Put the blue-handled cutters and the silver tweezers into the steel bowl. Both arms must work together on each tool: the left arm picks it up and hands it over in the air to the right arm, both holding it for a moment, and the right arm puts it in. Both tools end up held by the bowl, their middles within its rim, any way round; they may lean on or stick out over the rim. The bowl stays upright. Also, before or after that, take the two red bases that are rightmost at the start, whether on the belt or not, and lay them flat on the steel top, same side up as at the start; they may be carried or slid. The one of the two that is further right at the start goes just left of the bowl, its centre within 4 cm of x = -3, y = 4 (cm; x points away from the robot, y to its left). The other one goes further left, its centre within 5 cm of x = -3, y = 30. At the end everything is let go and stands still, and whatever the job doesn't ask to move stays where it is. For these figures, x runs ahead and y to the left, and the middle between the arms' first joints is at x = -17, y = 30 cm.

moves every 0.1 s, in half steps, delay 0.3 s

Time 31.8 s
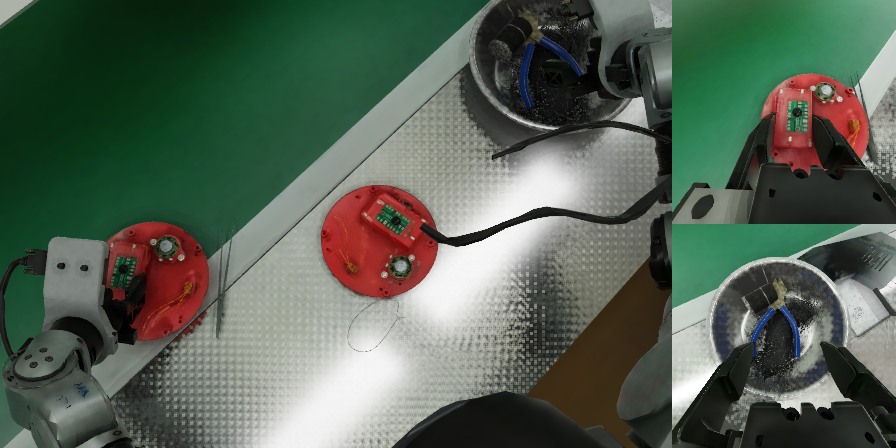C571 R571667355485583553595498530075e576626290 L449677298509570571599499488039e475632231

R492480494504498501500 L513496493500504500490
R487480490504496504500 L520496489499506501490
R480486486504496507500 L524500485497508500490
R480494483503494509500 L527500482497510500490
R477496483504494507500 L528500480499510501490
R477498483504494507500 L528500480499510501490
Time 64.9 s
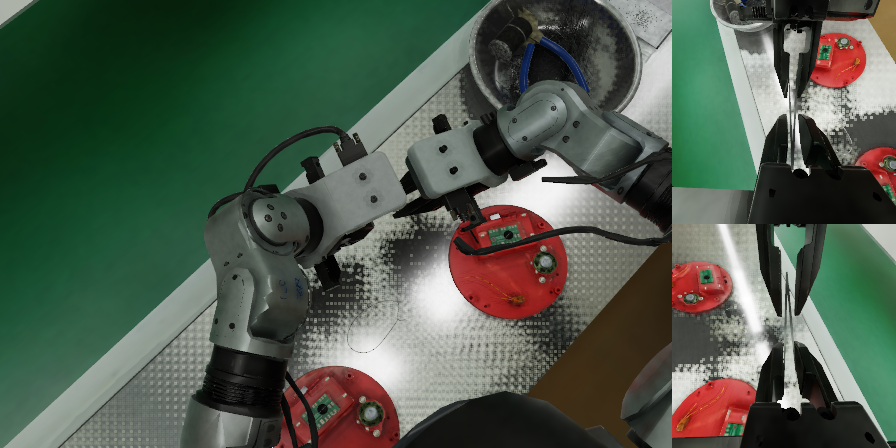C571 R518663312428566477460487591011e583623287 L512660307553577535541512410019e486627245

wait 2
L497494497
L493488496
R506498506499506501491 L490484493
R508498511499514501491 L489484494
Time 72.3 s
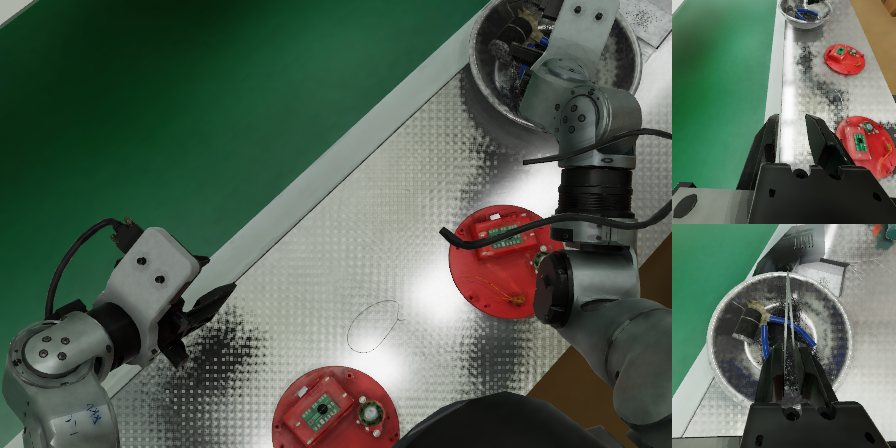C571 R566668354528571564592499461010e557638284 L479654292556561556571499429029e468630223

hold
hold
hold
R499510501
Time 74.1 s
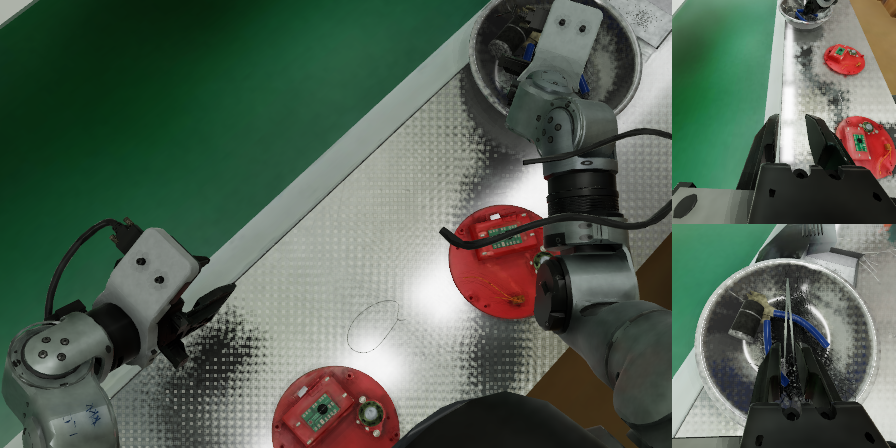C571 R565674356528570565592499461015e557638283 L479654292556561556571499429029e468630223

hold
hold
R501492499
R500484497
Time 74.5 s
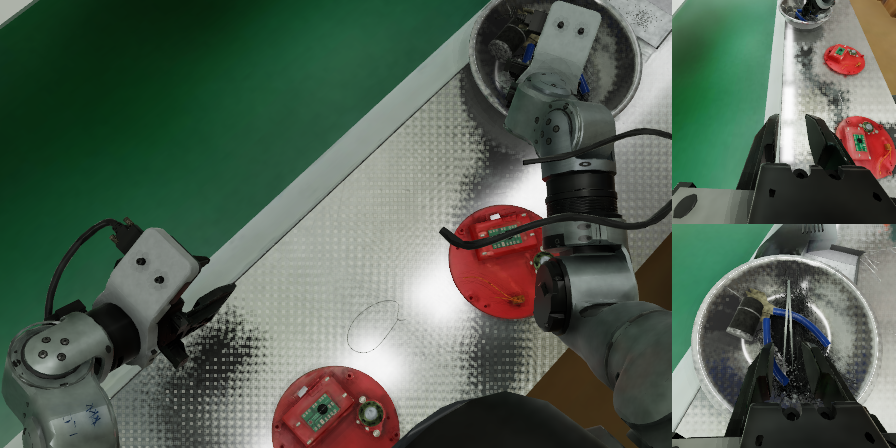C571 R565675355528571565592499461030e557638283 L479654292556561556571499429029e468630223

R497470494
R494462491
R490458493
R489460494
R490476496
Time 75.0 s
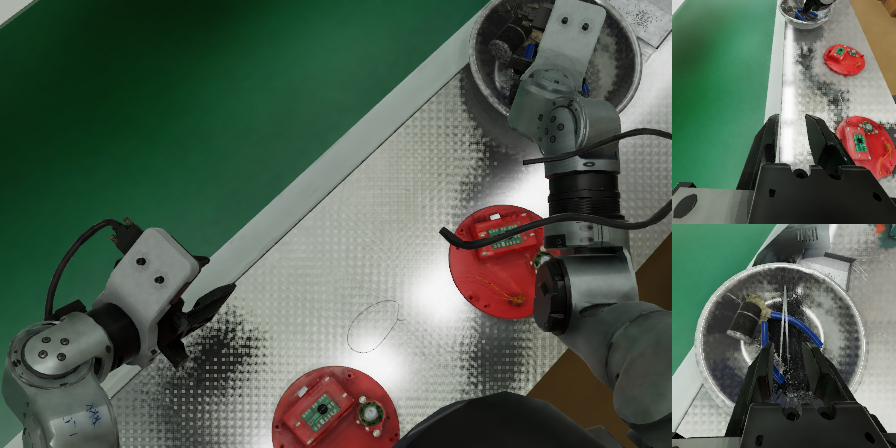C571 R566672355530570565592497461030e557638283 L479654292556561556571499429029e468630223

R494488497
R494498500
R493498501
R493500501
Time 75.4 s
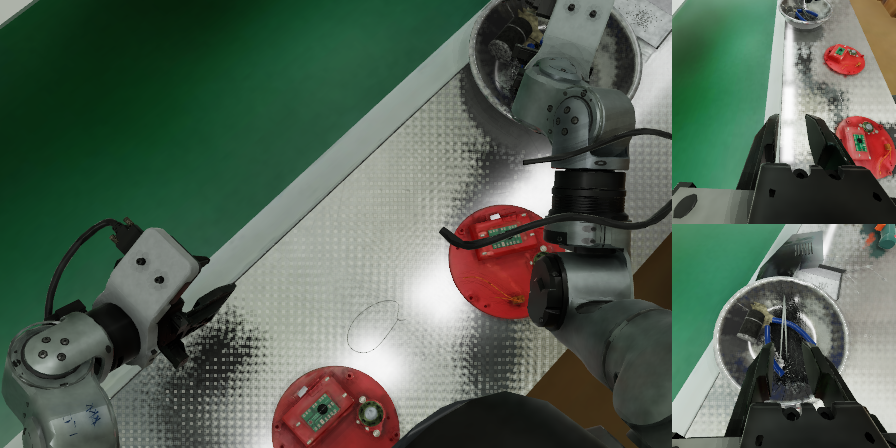C571 R565666354530570565592497460030e556638284 L479654292556561556571499429029e468630223

R493500501
R494500500
hold
hold
hold
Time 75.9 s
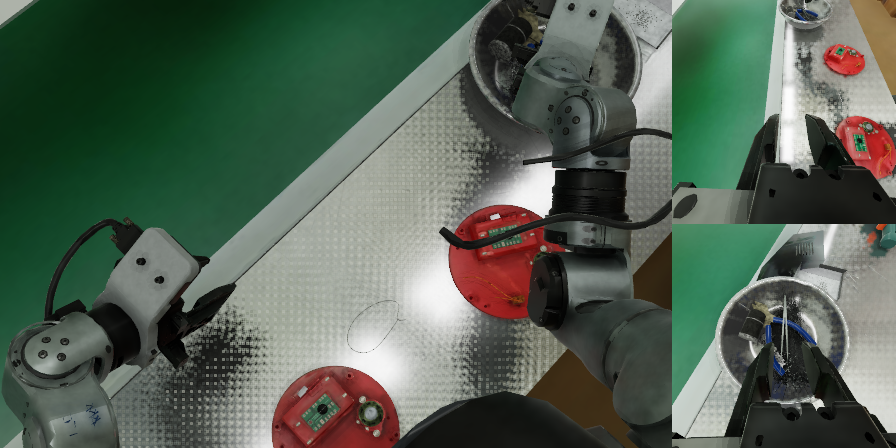C571 R565666354529570565592498461030e556638284 L479654292556561556571499429029e468630223

hold
hold
hold
hold
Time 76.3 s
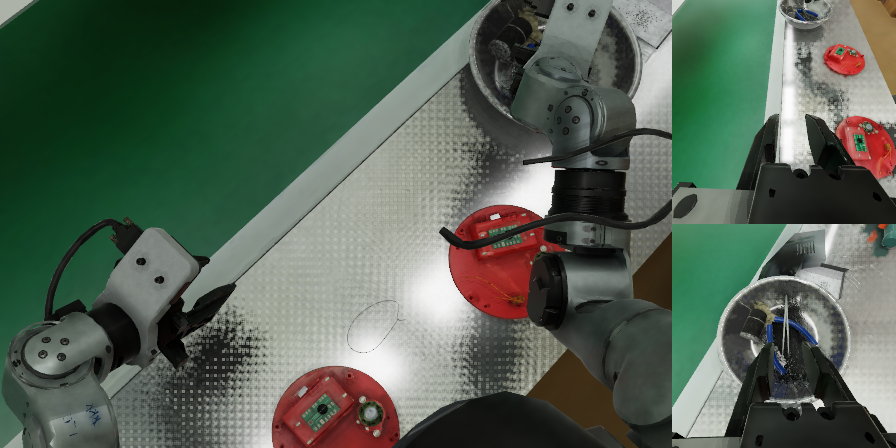C571 R564666354529570565592498461030e555638284 L479654292556561556571499429029e468630223

hold
hold
hold
hold
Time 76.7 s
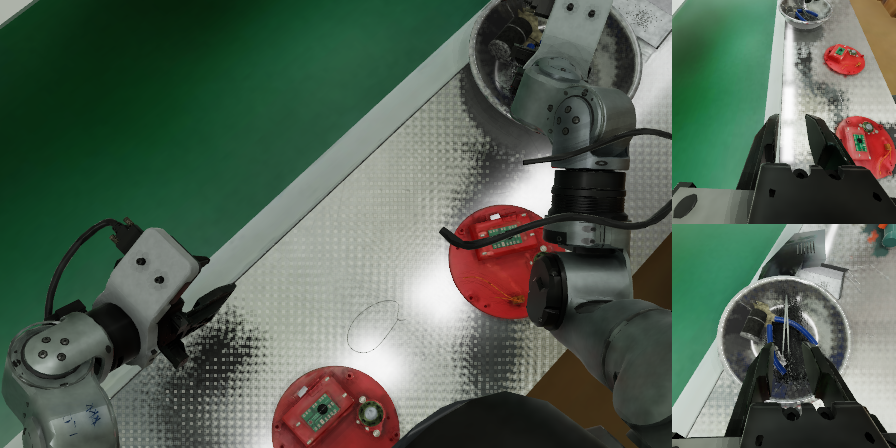C571 R564666354529570565592498461030e555638284 L479654292556561556571499429029e468630223

hold
hold
hold
hold
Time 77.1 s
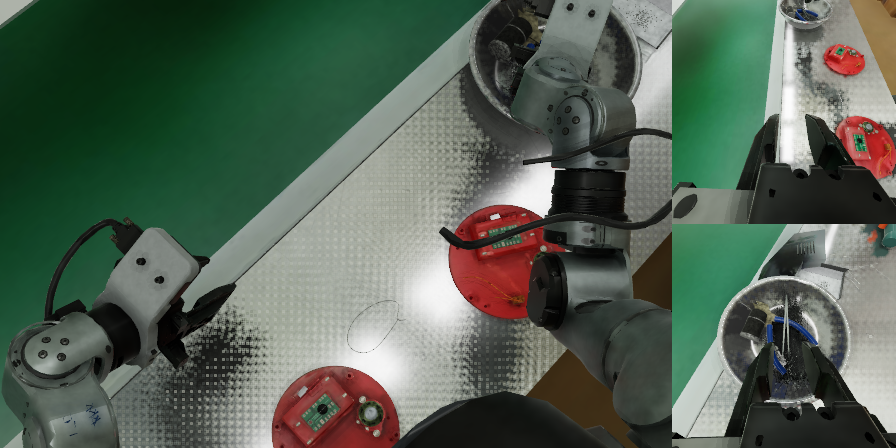C571 R564666354529570565592498461030e555638284 L479654292556561556571499429029e468630223

done
